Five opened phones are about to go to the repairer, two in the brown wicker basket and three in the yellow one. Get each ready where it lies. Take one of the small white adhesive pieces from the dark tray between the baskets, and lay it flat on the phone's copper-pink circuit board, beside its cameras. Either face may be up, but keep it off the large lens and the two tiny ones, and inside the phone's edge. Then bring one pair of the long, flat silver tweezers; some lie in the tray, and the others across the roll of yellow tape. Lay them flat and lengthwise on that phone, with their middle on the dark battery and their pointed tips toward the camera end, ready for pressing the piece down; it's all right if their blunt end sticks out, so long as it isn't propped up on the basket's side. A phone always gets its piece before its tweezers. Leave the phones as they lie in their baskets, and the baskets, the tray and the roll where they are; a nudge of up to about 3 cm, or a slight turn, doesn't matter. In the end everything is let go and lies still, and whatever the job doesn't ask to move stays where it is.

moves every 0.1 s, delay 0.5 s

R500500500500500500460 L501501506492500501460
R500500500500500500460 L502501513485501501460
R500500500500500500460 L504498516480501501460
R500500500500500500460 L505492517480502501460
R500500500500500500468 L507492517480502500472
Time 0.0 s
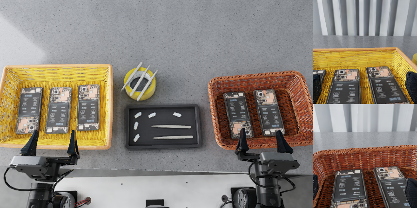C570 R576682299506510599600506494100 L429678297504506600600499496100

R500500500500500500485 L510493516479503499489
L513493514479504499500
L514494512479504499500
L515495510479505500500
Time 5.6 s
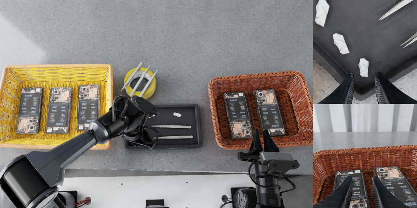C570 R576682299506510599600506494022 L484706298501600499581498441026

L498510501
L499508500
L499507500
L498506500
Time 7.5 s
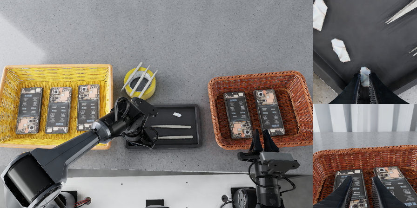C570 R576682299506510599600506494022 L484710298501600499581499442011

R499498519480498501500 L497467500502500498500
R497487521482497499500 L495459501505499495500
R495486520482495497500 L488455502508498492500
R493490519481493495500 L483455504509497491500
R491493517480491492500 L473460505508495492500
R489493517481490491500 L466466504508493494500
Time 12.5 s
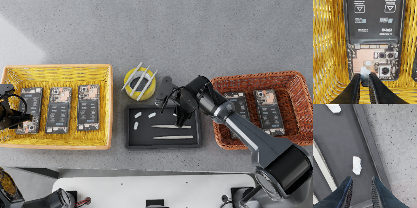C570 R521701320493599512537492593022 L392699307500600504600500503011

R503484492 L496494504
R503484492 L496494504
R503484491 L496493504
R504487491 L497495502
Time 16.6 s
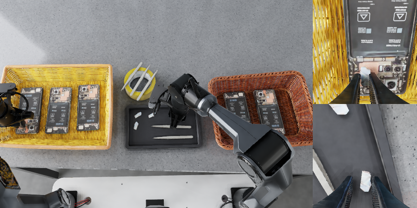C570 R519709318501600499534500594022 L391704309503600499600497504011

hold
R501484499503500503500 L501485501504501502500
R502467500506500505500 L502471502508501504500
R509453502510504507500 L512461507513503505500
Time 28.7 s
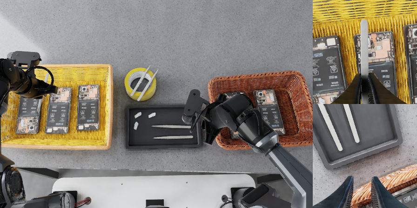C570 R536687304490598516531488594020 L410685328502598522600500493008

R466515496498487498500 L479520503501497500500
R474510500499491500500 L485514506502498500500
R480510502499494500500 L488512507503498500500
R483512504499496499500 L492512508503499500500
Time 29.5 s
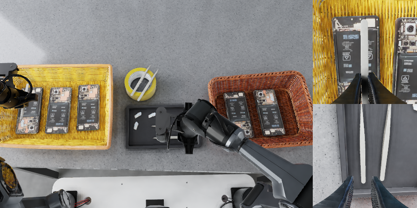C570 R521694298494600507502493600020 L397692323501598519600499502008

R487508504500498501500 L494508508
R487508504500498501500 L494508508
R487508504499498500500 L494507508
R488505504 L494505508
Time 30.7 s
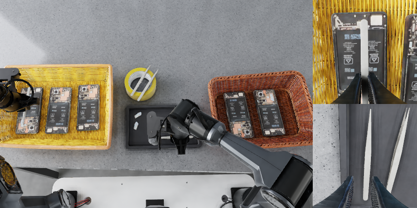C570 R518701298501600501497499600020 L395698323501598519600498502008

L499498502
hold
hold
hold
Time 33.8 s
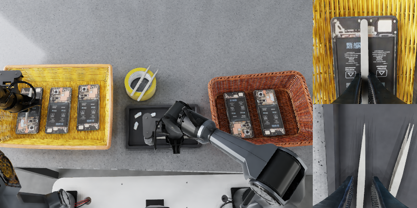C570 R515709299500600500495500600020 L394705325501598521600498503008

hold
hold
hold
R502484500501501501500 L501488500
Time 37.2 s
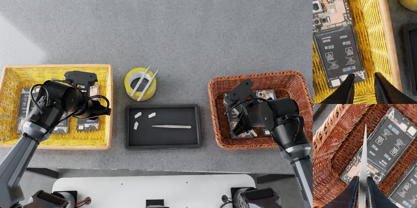C570 R567686308498597524580487558008 L455687313509598519598494482024

R534497517502517500500 L530509498497503502500
R538500517500519500500 L534512497496503502500
R532500517501515500500 L528511497497502502500
R531505516499514501500 L523516497496501503500
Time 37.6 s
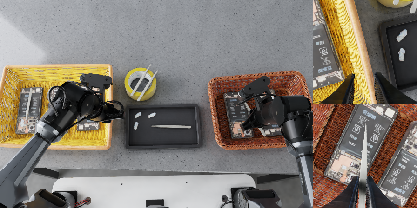C570 R577686310502597522590489542008 L466687311511598517597493478024

R530509515497514501500 L520518498495501503500
R529511515497514501500 L519519499495501504500
R522511513497510501500 L513517500496501504500
R516510511498507501500 L508514501497500503500
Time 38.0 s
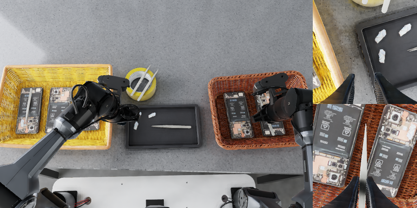C570 R586688313504598519596491525008 L476690310511599513596493474024

R512508510499505501500 L504512502498500503500
R510506510500504500500 L503510502498500503500
R510504511500503500500 L503508501
R509503511501503500500 L503507501
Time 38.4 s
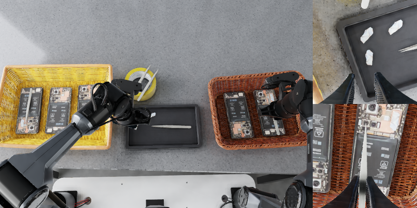C570 R593693315503599510599495513008 L482696309508599507596494473024

R509503511501503499500 L502506501499500502500
R509502510501503499500 L502507501498500503500
R508501510501503499500 L501507500498500503500
R508498510503503499500 L501504500
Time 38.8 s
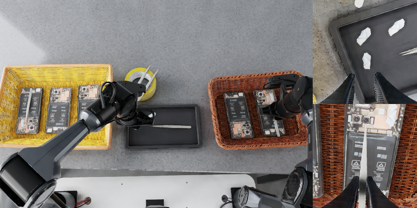C570 R595697314502600504599498511008 L482700309506600504596495473024

R507496510503502499500
R507495510504502499500
R507495509504502499500
R507494509504502498500
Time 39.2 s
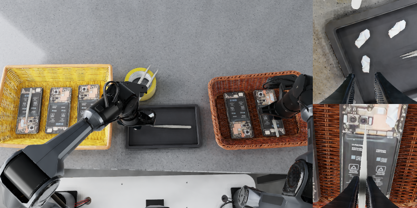C570 R595700315500600500600500510008 L483702309505600503596496472024

R506494509504501498500
R505495507503501499500
R503497505 L498500499
R502499502 L497500499
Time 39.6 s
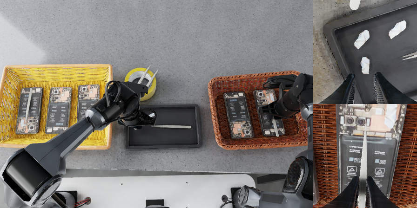C570 R596701315500600500600500509008 L483702309505600503596496472024

L498500499
hold
hold
hold
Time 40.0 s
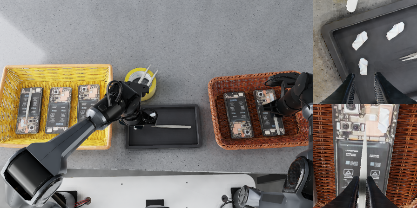C570 R597699317501600503600499508008 L484702309505600503596496473024

hold
R499503501498500500500 L499505500499500502500
R498507501497500501500 L499510499497500503500
R497509501496500501500 L500514499497500503500
R497509501497500501500 L500514499498500502500
R498506501 L500510500
R498505501 L500509500
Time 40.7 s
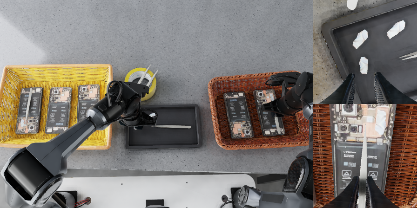C570 R597700317501600503600499508008 L484702309504600502596497473024

R498505500 L500510500
R497506499 L500512500
R497507497 L500513500
R497508497 L500513500
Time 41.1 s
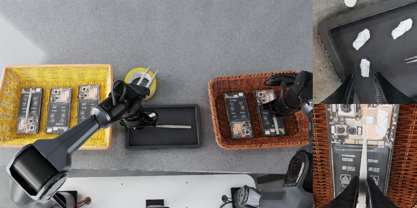C570 R597702318500600499600500507008 L483705308501600499596499473024

R497506497 L500510500
R497504497 L500506500
R497503497 L500504500
R497503497 L500503500
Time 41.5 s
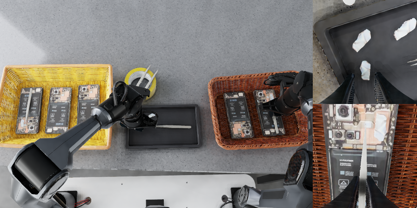C570 R598703318500600500600500506008 L483708308501600499596499473024

R497502497 L500503500
R498501498 L500504500
L500503500
hold
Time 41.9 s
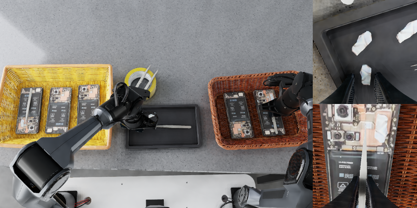C570 R597705318500600500600500506008 L483710308501600499596499473024

hold
hold
hold
hold
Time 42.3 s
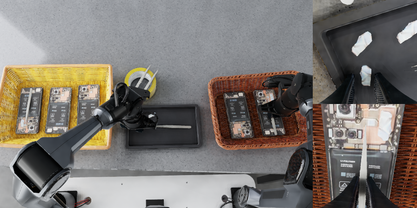C570 R597705318500600499600500507008 L483710308501600499596499473024

R500500500500499500514 L500501500499500500484
R500500500500499500514 L500502500499500500484
R500500500500499500509 L499502500499500501492
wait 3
R499483501504501499500 L499489500500500500500
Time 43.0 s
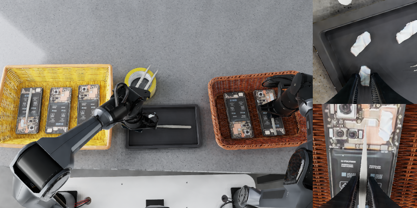C570 R597705318500600499600500507016 L484710308501600499596499473014

R497468501508502497500 L499478500501500499500
R486457502513505497500 L497468501504500497500
R475454502515510499500 L496460503507500494500
R465465502512513502500 L492458505508499493500
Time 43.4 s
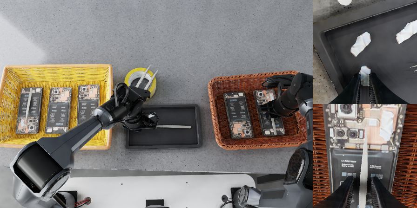C570 R597705318500600499600500507021 L484710308501600499596499473011

R460477502509516505500 L489461507508499493500
R462486502506515507500 L489467506507499495500
R461493501504516508500 L485471508507498496500
R458496501502516509500 L480473509507497496500
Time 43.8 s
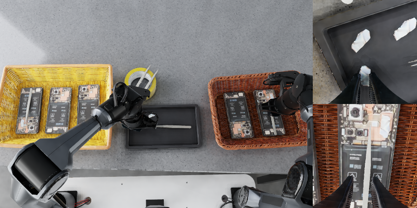C570 R593694318504599512600496505021 L483705308503600501596498473011

R461499501500515509500 L479476510507497497500
R460499502499516509500 L475480511506497498500
R458500502499516509500 L472483512505497499500
R460499503499515509500 L473486512505497499500
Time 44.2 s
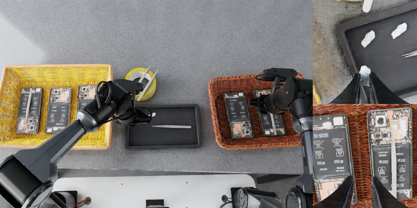C570 R582688318502598519600500492021 L481697310508599508596494474011

R459499504498516508500 L471488513504497500500
R458499505497516508500 L470491513503497501500
R460500505497515508500 L471492513503497501500
R459500505496516508500 L471493513503497501500
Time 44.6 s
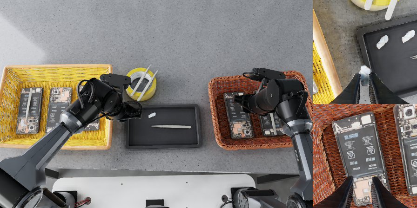C570 R567687318496598519597509476021 L472691314510599513598493479011

R457499505496516507500 L470492514503497501500
R458499505496515507500 L471492513503497501500
R457499504496516507500 L471492513503497501500
R456499503496516506500 L470493514503497501500
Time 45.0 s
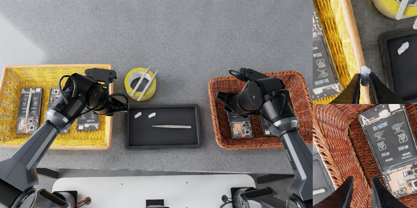C570 R554687318491598517591515461021 L463690318508598515598494484011

R458499503496516506500 L471493514503497501500
R457498503496516506500 L471493515503497501500
R456498503496517506500 L471493516503497501500
R457498503497516506500 L473493517502497501500
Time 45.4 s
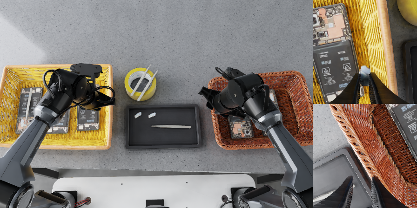C570 R541688318488598514583518447021 L453690322506598516599496488011

R457498503497516505500 L472495517502497501500
R456499503496517505500 L472497517501497501500
R457499503497516505500 L473498516501497501500
R458504502496516504500 L474501515500497501500
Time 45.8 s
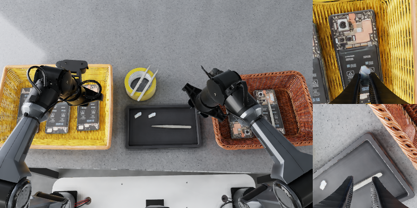C570 R529688318486598513574519435021 L444690324505598517600497492011

R461507502496515503500 L477503513499498501500
R466509502496513503500 L480504512499498501500
R473505502497511503500 L485501510
R481506503498508502500 L490501508500499500500
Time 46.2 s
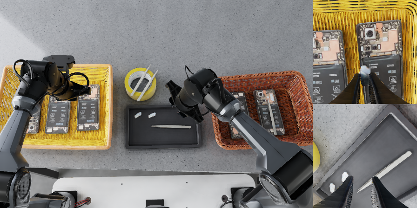C570 R513689319484598511559518422021 L433691329503599516600498497011

R487506503498505501500 L493501507500500500500
R490506503498504500500 L496501506500500500500
R491504503499503501500 L497500505500500500500
R492501502500503501500 L497498505
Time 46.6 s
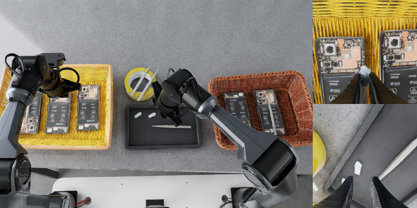C570 R503694318485599507549514414021 L426695332502599512600498501011

R493500502500503501500 L497497506501500500500
R493499502500503501500 L497497506
R493499502500503501500 L497497506501500500500
R494498502500503502500 L498496505
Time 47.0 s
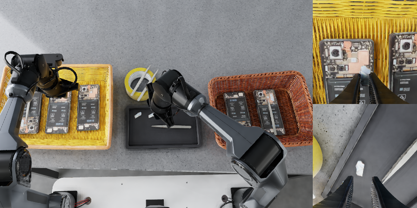C570 R500699319488599504546510412021 L425698332502600509600498501011

R495495503501502502500 L499494505
R496493503502502502500 L499492504
R496492503502502503500 L499492504
R496491503502502503500 L499491505
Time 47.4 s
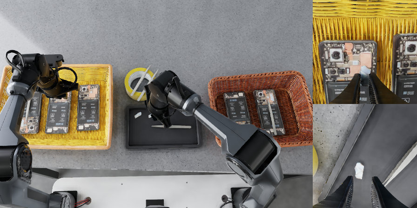C570 R499702319489599503544507411021 L424700332502600506600498501011

R496491502502501503500 L499492504
R497491502502501502500 L500492504
R497492502 L500494502
R497493502 L500495501
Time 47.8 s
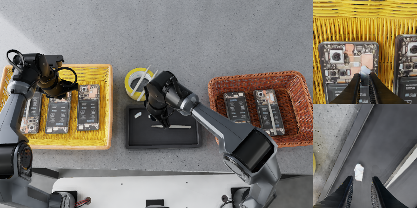C570 R498703318490599502544506410021 L424701332502600506600498502011

R499495501 L500496500
R499497500 L500497500
hold
hold
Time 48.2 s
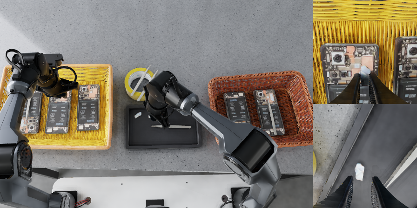C570 R498702319489599502543507410021 L423700334502600507600498501011

hold
hold
R499505500498500499500 L500504500497500500500
R498509500496500497500 L500507500494500500500
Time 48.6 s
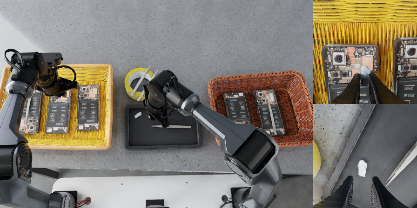C570 R498701319488599503543508410021 L423699334502600508600498501011

R498514500495500496500 L500510499494499500500
R499517499495500495500 L500514498494499500500
R500514499495500496500 L501512498495499500500
R500512499496500497500 L501510498496499500500
R500511499496500497500 L501509498497499500500
R500512499496500497500 L500509498497499500500
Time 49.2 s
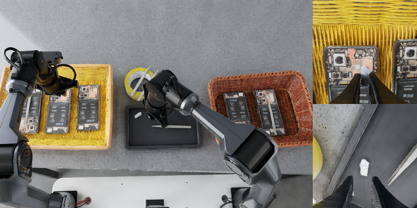C570 R497702319488599503543508410021 L423699334502600507600498501011

R501513499497500497500 L500510498497499500500
R501513499497500497500 L501511498496499500500
R501510499497500498500 L501510498497499500500
R501507499 L500508498
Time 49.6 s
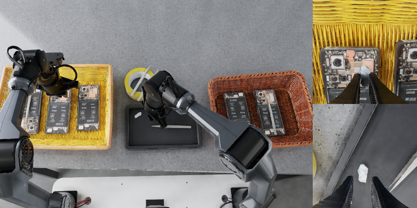C570 R497706319491600501543505410021 L423701334502600504600498501011

R501504499 L500506498
R501504499 L500506498
R501504499 L500506498
R501503499 L500506498
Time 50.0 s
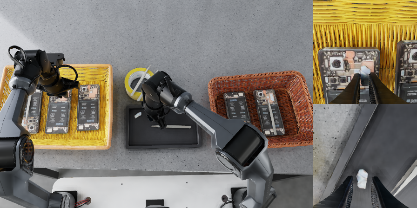C570 R497708319493600499543502410021 L423703334502600502600498502011

R501503499 L500505498
R500503499 L500504498
R500503499 L500503498
R500503499 L500502498
R500502499
R500502499
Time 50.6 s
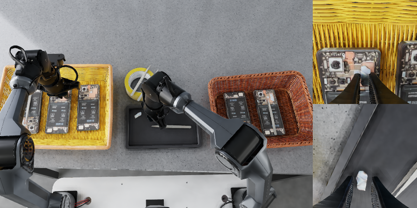C570 R497709319493600499543502410021 L423703334502600502600498502011

R500502499
R500502499
R500502499499500500487 L500500500500500500510
R500502499499500500487 L500500500500500500510
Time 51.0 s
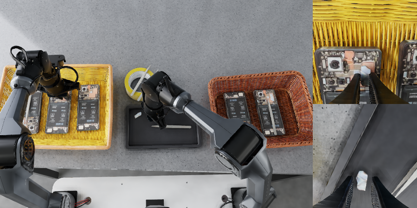C570 R497709319493600498543502410021 L423704333502600500600498502011

R499502500500500500494 L501500500500500500507
R499502501
R500502501
R500501502
R501485502504500504500 L501490501504501500500
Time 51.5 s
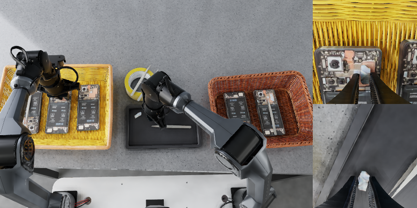C570 R497709318493600497543500410011 L423704333502600500600498502019

R501469502507499507500 L501481501508501500500
R507456500510496509500 L504473502511502500500
R514446499512493509500 L508469504512502499500
R526451498512489506500 L514471505511504499500
R533459498511486504500 L519474506510505498500
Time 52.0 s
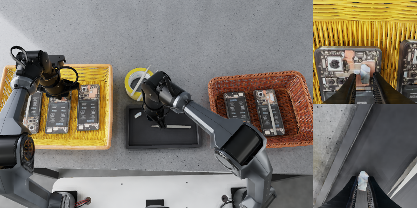C570 R497709318493600497543500410011 L423704333502600500600498503020

R529472499508488501500 L517480506508505498500
R533480498507486499500 L523481508507506498500
R539485496507484497500 L531481510507507497500
R532489496506487497500 L526484509506506497500
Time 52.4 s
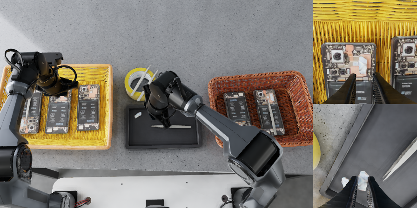C570 R499695317483598506549513414011 L425696333501599510600498501020

R534492496506486496500 L529486509506506496500
R539495496506484495500 L534487509505507496500
R546496496507481494500 L541488510505509496500
R549497496507479493500 L545491511504509496500
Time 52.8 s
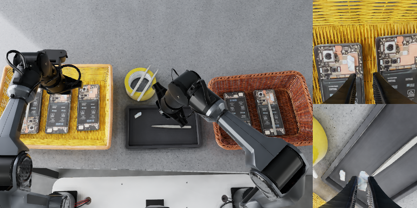C570 R509689316481598510562520424011 L431692335502599515600499494020

R549497496507479493500 L545495511503509496500
R549498496507479492500 L545497511503509497500
R548499495507479492500 L545496510503509497500
R548500495507479491500 L545495511504509497500
